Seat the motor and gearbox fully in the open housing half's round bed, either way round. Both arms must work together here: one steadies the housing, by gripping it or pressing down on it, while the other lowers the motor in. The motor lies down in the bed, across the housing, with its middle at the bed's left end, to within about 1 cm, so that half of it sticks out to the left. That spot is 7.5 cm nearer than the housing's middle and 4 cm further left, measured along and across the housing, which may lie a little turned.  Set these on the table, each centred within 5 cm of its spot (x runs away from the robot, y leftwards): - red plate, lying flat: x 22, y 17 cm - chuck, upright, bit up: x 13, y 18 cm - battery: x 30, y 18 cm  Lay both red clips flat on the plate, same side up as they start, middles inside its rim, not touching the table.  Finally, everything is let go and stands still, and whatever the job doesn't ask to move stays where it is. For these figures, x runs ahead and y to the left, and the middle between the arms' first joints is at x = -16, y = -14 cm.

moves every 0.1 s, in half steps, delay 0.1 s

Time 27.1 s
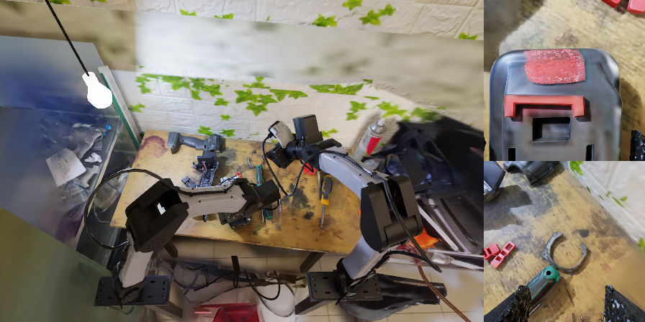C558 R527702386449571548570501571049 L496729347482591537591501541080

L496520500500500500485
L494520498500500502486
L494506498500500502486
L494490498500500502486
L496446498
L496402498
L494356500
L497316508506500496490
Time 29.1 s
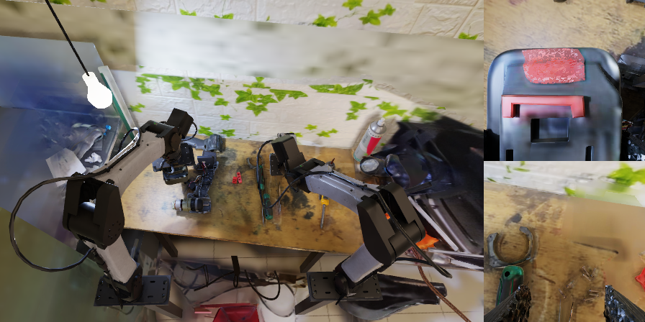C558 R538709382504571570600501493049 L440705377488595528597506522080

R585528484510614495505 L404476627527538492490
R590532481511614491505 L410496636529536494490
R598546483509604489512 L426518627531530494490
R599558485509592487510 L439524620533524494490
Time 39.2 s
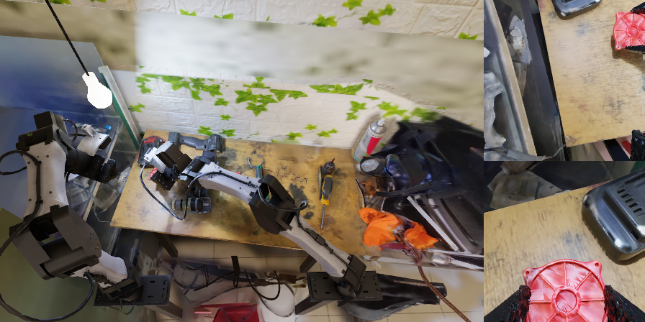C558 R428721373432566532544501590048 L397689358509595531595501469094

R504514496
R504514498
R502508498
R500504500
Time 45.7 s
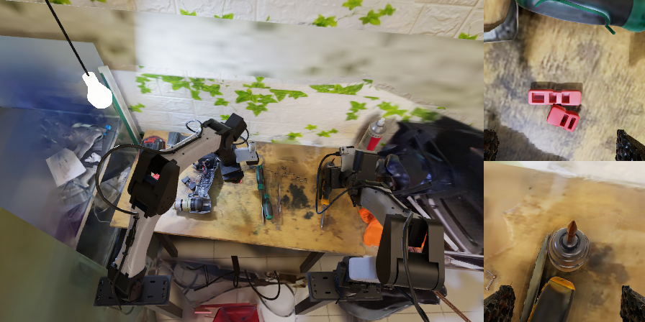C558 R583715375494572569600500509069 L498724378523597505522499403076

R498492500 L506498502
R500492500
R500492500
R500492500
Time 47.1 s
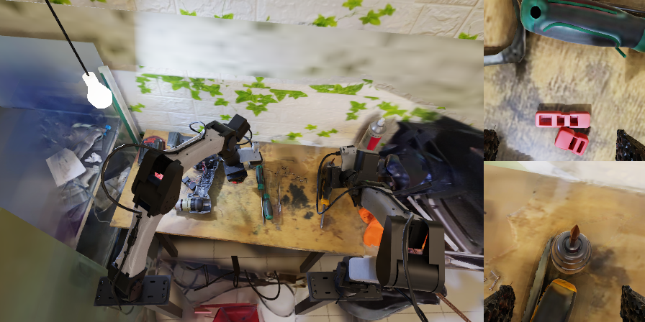C558 R583714375493571570600501510069 L501728380525597507521501402076

L497544490
L497540490
L497536490
L495536490
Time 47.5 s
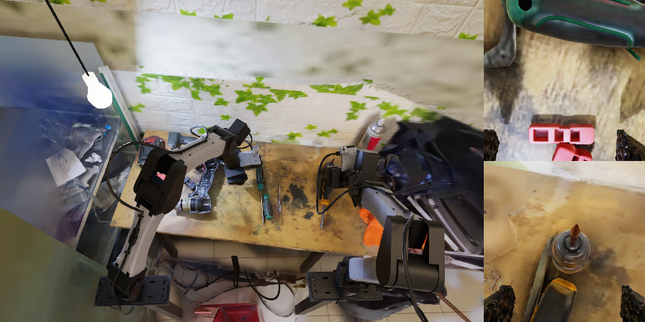C558 R583715375493571570600501510069 L501733380525597507521501402076

L495530490
L495522488
L495516488
L493514487
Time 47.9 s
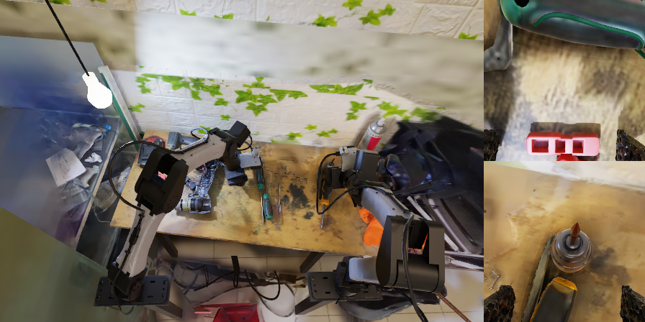C558 R583715375493571570600501510069 L501735380525597507521502402076

L493516485496500504480
L493516485496500504480
L493514487496500504468
L491514487496500504478
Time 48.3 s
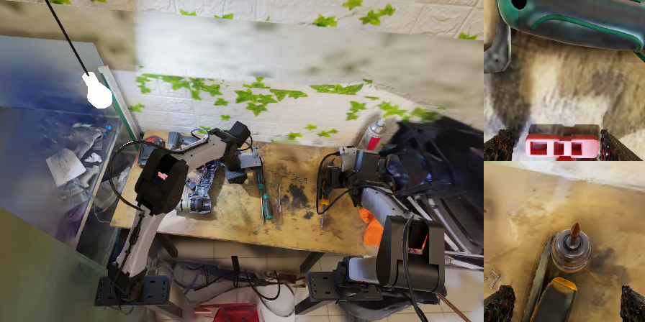C558 R583715375493571570600501510069 L502735380525596507521502402051

L491514487496500504489
L491514487496500504492
L491516489496500504492
L491516487496500506492
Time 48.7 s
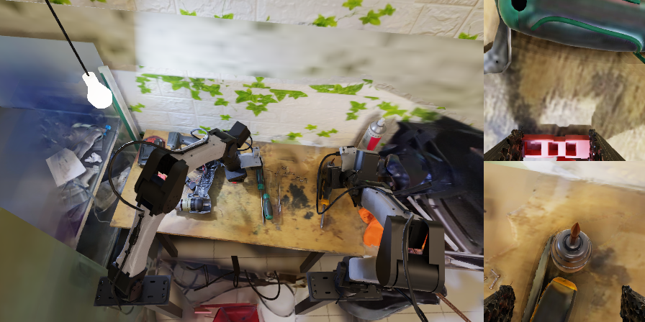C558 R583715375493571570600501510069 L502735380526596508521502402043

L491500487494500506490
L491486487494500506490
L491440491
L491396491
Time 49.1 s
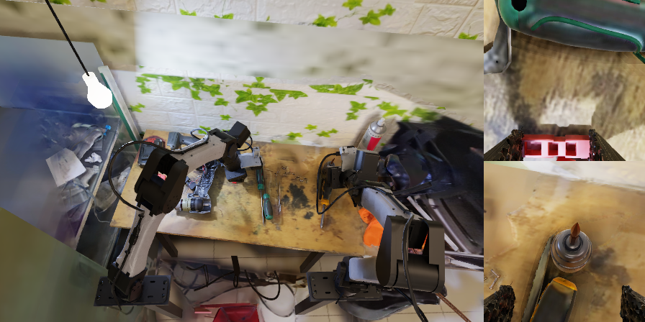C558 R583715375493571570600501510069 L501734379525597507521501402043

L478356494
L466334495
L413358485
L371376482
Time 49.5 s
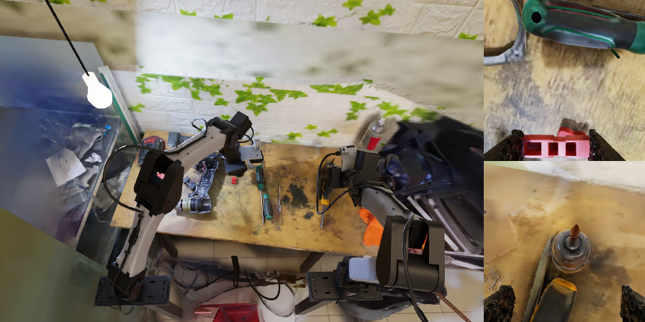C558 R583714375493571570600501510069 L500722379523597505521500402043

L329406485
L315436486
L325458483502506494490
L339464482503510492490
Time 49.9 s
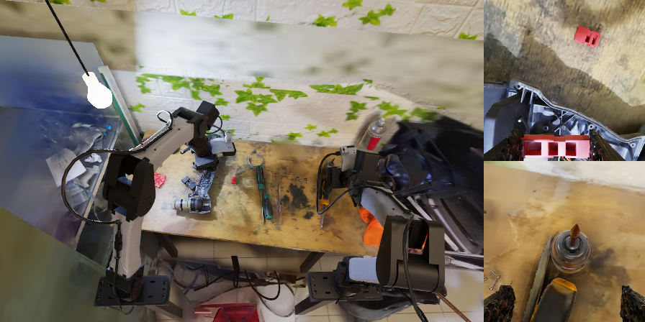C558 R583714375493571570600501510069 L470714378519598504527499404043

L349470485507514490490
L350476491509514489490
L362492492511514489490
L376504495513514489490
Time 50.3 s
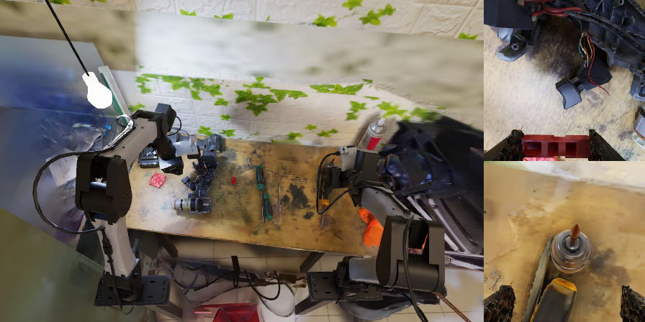C558 R583714375493571570600501510069 L443717375519598501527495404043

L416502500515514489490
L448494504515514491490
L481478511517514491490
L497472510515512491490
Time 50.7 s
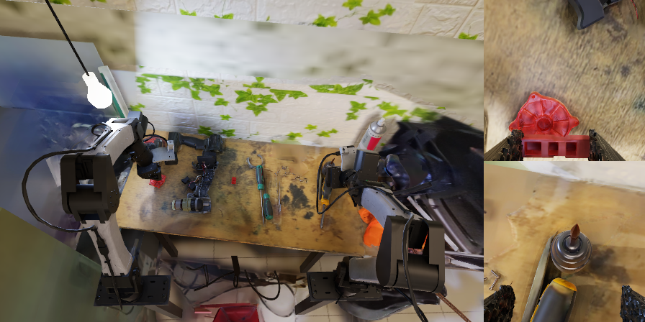C558 R583714375493571570600501510069 L431722373520598501525495403043

L501470508511508491490
L502468506511504491490
L502468506509502491490
L502468504509502491490
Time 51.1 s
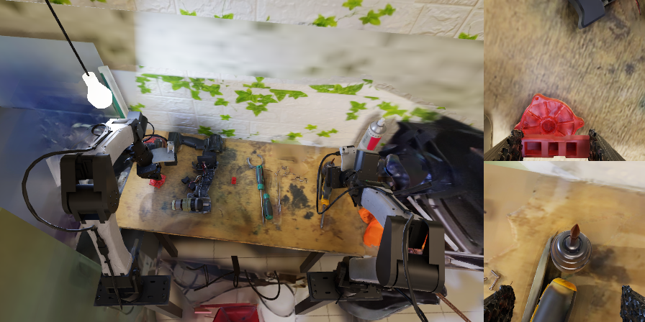C558 R583714375493571570600501510069 L431722374521598502522497402043

L500468504509502493490
L500472502506502494490
L502482500
L502492498
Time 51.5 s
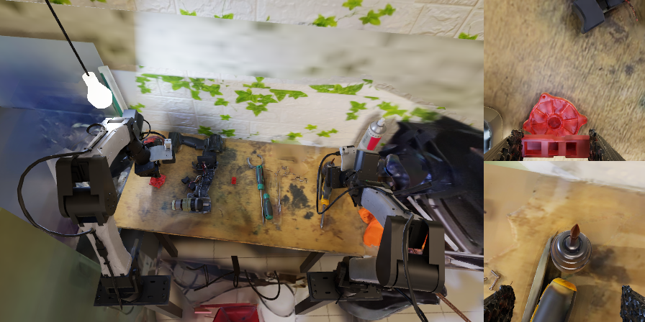C558 R583714375493571570600501510069 L431718375525597506521501402043

hold
hold
hold
hold
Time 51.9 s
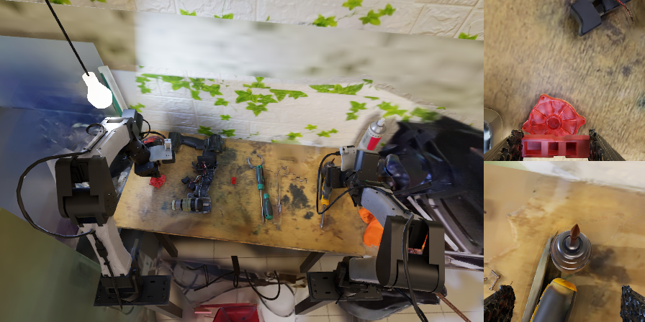C558 R583714375493571570600501510069 L431718374525597505520500402043

hold
hold
hold
hold
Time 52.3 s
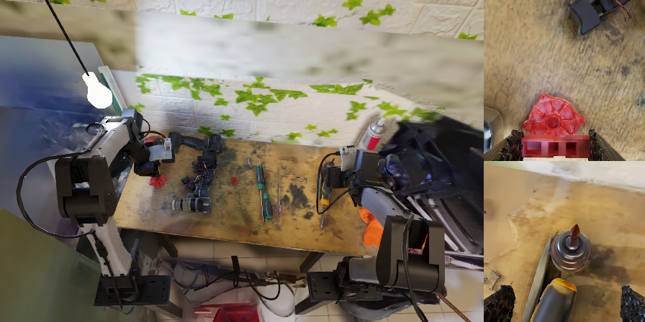C558 R583714375493571570600501510069 L431718374525597505520500402043

hold
L496518502
L494534504
L490556503
L488578503500498502490
L490588499
L494588502
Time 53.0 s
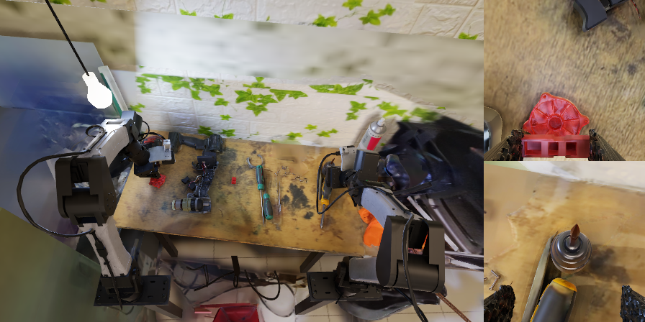C558 R583714375493571570600501510069 L430723374525597506521500402043

L494574504
L494564504
L494552502
L494544500
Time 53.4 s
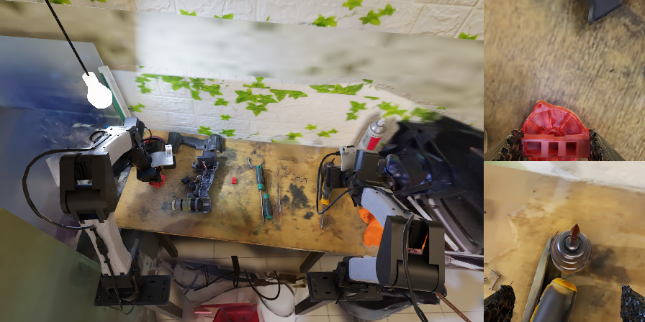C558 R583714375493571570600501510069 L430728375525597507521501402043

L494538496
L494538494
L495538492494500502521
L497532492494500502521
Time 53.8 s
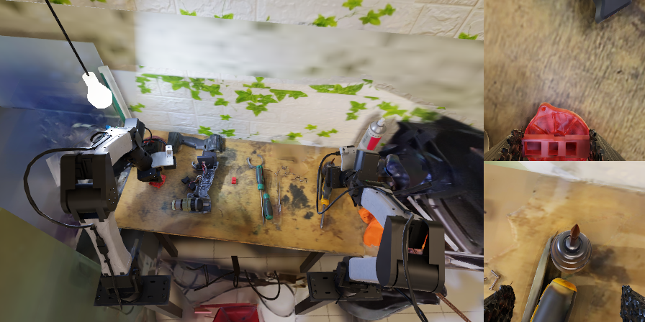C558 R583714375493571570600501510069 L430730375525597507521501402046

L496518496498500502514
L498504500
hold
L498496502
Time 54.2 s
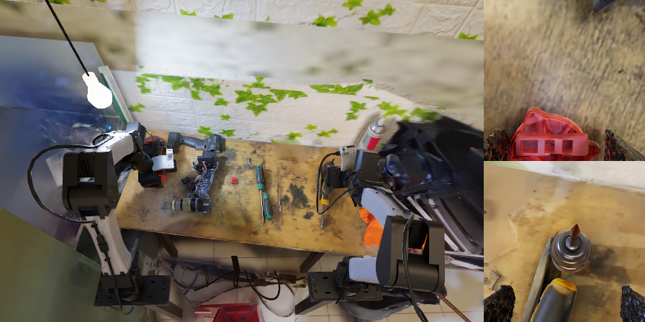C558 R583714375493571570600501510069 L430733375525597505521499402062

L498482500
L500468498
L500428498
L500388498
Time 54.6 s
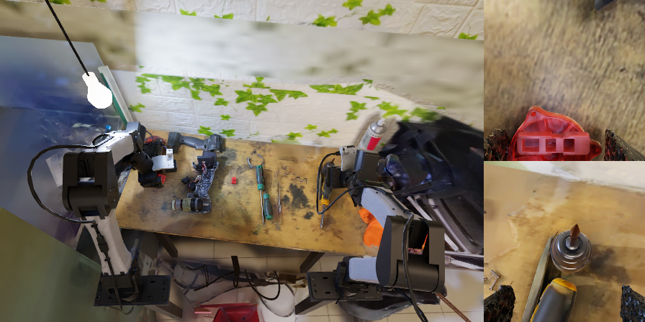C558 R583714375493571570600501510069 L429733374524597504521499402062

L524356504502506500500
L548344500502510500500
L595378487498522500500
L638416474494530500500
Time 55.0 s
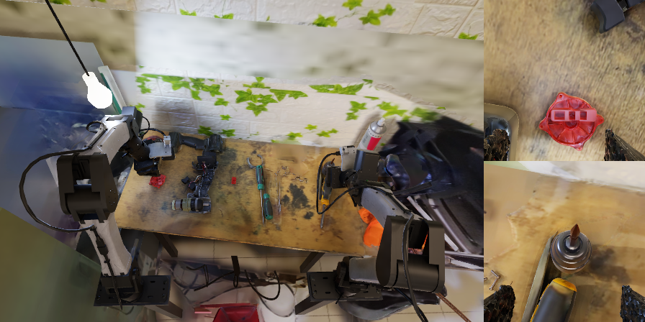C558 R583714375493571570600501510069 L431717379524597508519503402062

L665450468490534499500
L666466474492530499500
L658488486492524501495
L653512487490520501495
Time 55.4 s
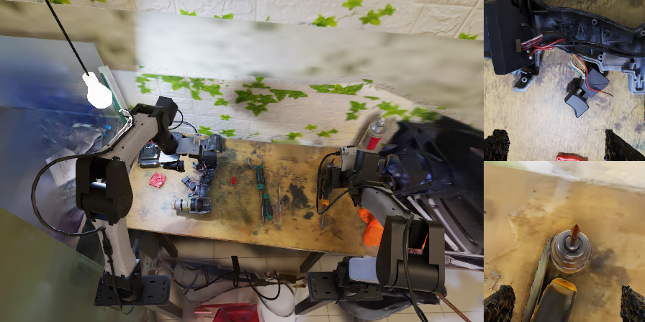C558 R583714375493571570600501510069 L460709377526597503494504400061

L649534487490514501500
L647544489492508501500
L633552494
L624554505500496500500
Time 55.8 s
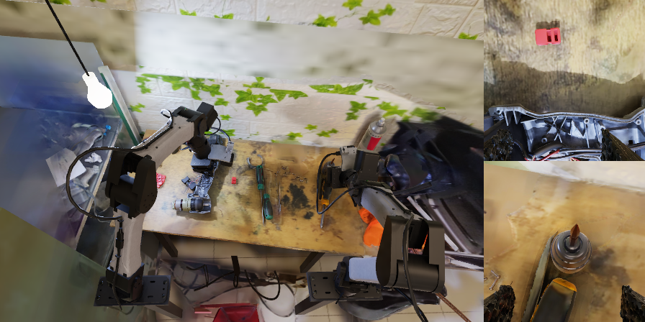C558 R583714375493571570600501510069 L481716375524597495484499401058

L593540511504494498500
L569526513506492498500
L543504515506492496500
L529492516506492496500
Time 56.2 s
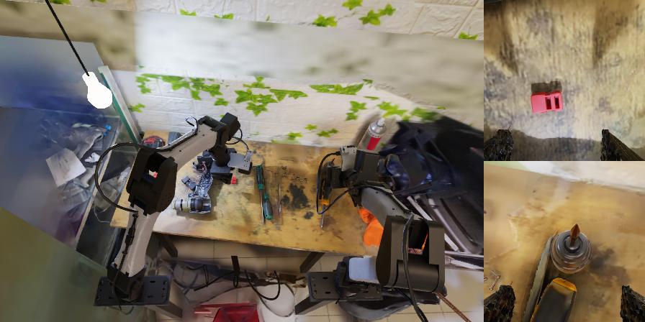C558 R583714375493571570600501510069 L493726374523597494483497401058

L523488512504494496500
L521490508504496496500
L521490508
L521490508
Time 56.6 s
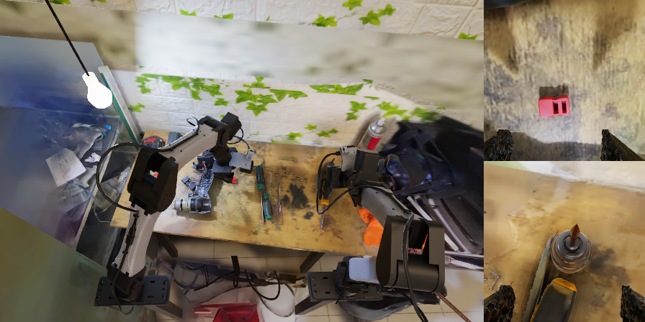C558 R583714375493571570600501510069 L494725375523597495485499401058

L520492505
L514496501
L506502496
hold
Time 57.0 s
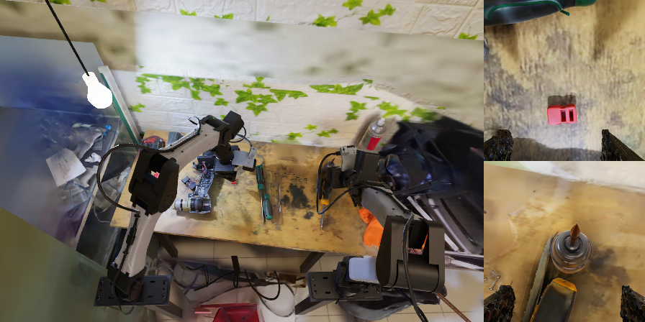C558 R583714375493571570600501510069 L496724376524597497486500401058

hold
hold
L496512498498496500500
L494524494498490500500
L493538491498488502500
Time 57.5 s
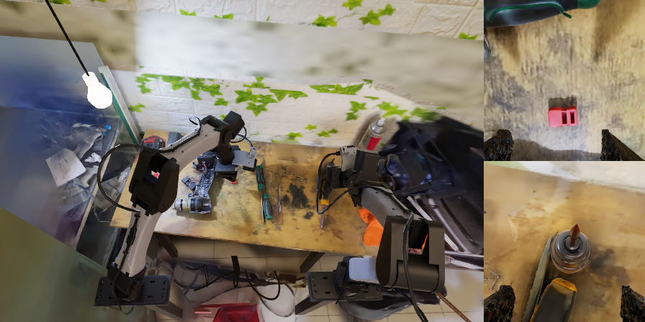C558 R583714375493571570600501510069 L497724377525597498487501401058

L489548485498486502500
L495540492500490500500
L496534498502494500500
L502522502
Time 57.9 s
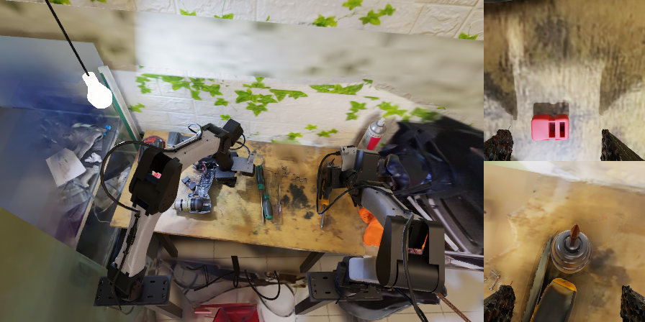C558 R583714375493571570600501510069 L495732374524597497492498400058

L500524500
L496530494
L493534489
L493528489
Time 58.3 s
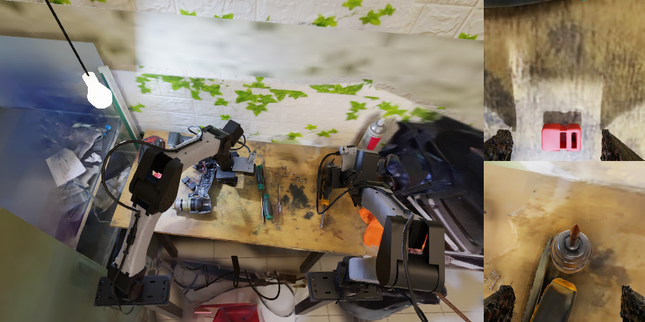C558 R583714375493571570600501510069 L496733376525597499493501400058

L493522489
L493514489
L493514489
L493516487498500502479
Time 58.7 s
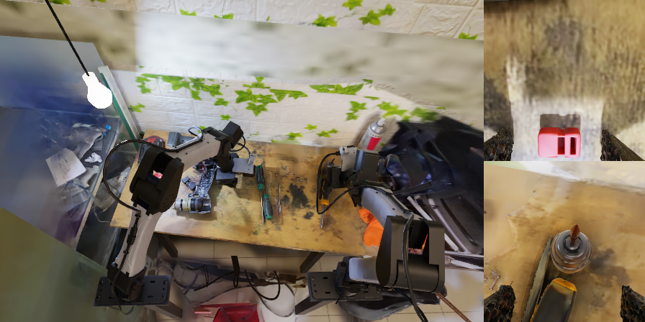C558 R583714375493571570600501510069 L496735376525597499493501400058

L493516487498500502479
L491516487496500504468
L489516485496500504478
L489516485496500506488
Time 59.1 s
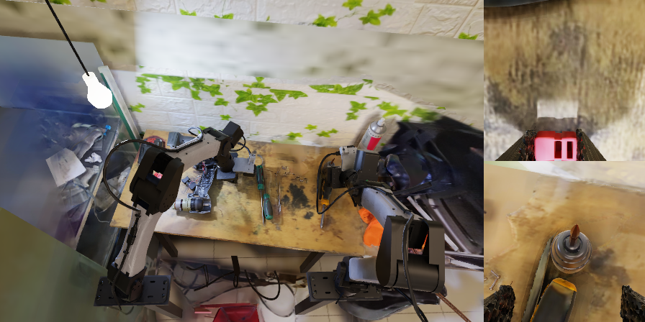C558 R583714375493571570600501510069 L497735376526596500494502400026

L489516485496500506492
L489516485496500506492
L489516485496500506492
L489500485496500506490
L489486487496500506490
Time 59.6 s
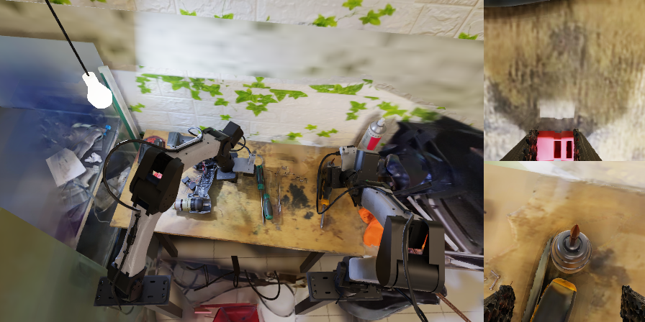C558 R583714375493571570600501510069 L497735376526596500494502400024

L489440487496500506490
L489394487496500506490
L475354490
L462330493500496500490
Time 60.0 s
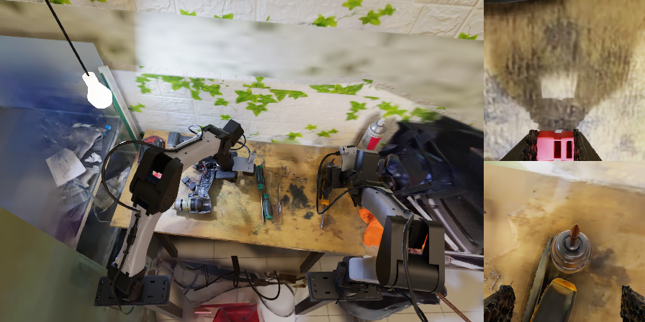C558 R583714375493571570600501510069 L496730376524597498494500400024

L407354487500490500490
L363380484500484500490
L322418487500478500490
L308452488498478500490
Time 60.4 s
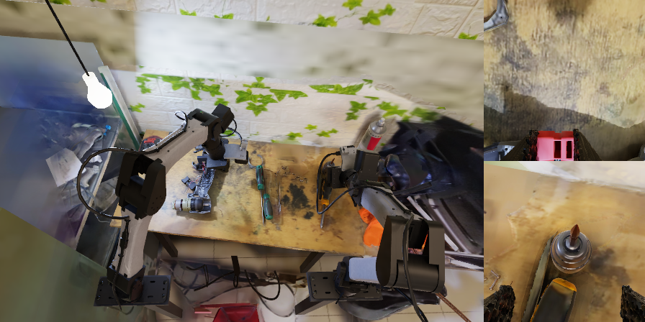C558 R583714375493571570600501510069 L481712376524597501503501400024

L319470486498482500490
L330474487502486498490
L336480490506490496490
L338484492508492495490
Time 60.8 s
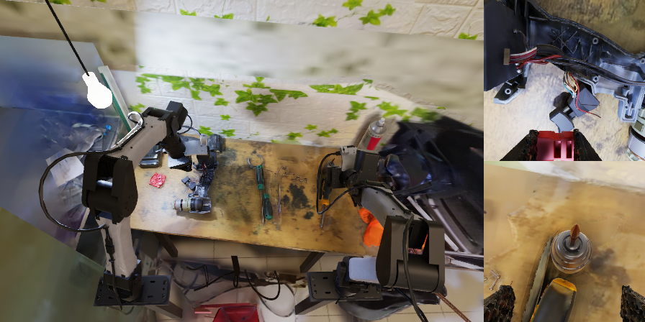C558 R583714375493571570600501510069 L451714375522598500518496402024

L352500497510496495490
L368514500512500495490
L410512499512508495490
L442506502512510495490
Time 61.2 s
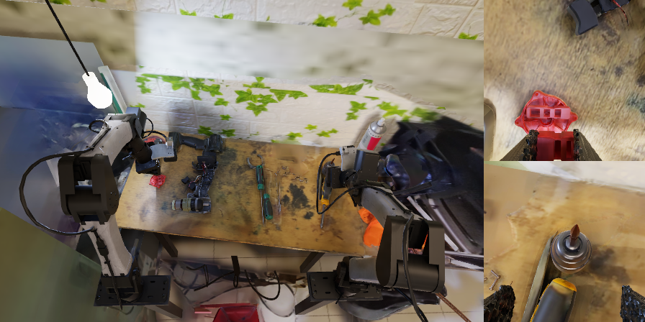C558 R583714375493571570600501510069 L427719373521598501526495404024

L475494506512512495490
L492490503508510495490
L496486502506508494490
L498486500504504494490
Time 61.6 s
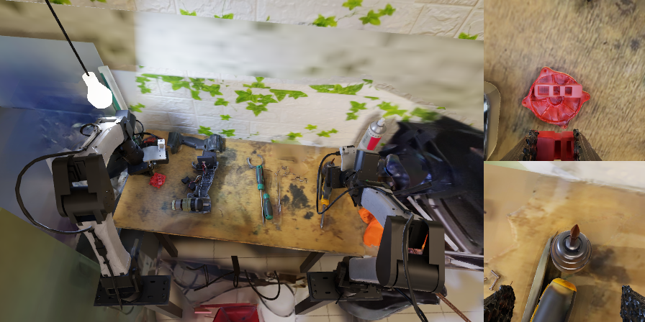C558 R583714375493571570600501510069 L424720374521598504523498403024

L498486498504504494490
L498486498504504494490
L498486498504502494490
L498488498
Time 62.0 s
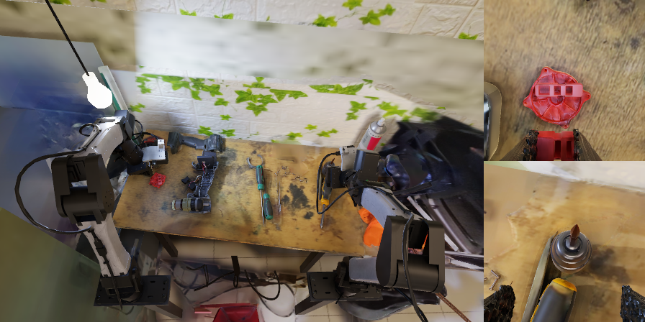C558 R583714375493571570600501510069 L424720374523597504521499402024

L502488498
L502488498
L502490498
L500492498
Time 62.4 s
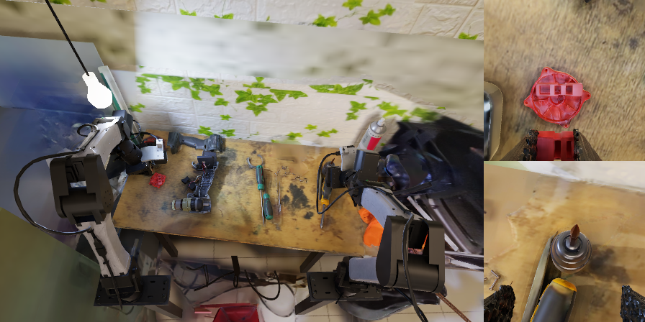C558 R583714375493571570600501510069 L424719374524597505521500402024

L500496498
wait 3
R499510510 L500516498
R500518522502500498500 L500532500
R501538538 L500554500
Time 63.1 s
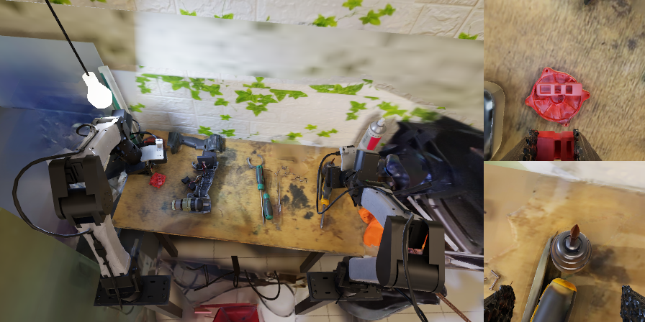C558 R583715375493571570600501510069 L424719373524597505521500402024

R500552550500500500500 L499566508
R498550556 L497568512
R498536558506500498500 L497566514
R496522556510500499500 L497562514
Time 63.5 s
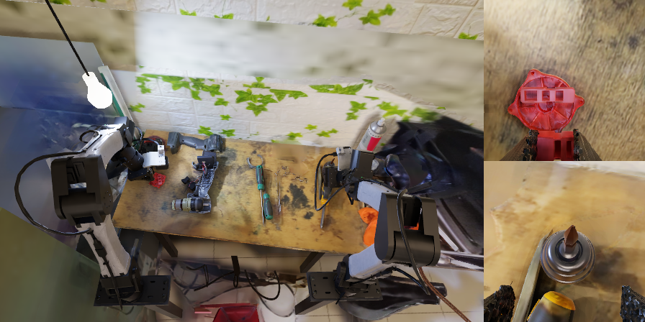C558 R584724380492574567599501510069 L425726372524597505521500402024

R492520550510500499500 L497556512
R493518542508502501500 L497544512
R493518536 L497534510
R494512526 L498530506
